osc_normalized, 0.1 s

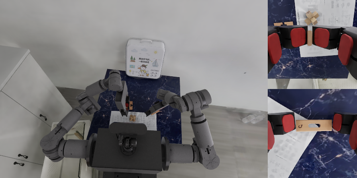R 436 -195 31, 22 15 -96, 51 -86 -2, 66. L 365 42 182, -5 -13 -99, -99 12 4, 2. Camera -156 -29 1333, 54 2 -84, 4 -100 1

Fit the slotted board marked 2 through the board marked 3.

[0.016, 0.064, 0.041, 0.007, 0.006, 0.071, -0.03, 0.000, 0.000, 0.000, 0.000, 0.000, 0.000, 1.00]
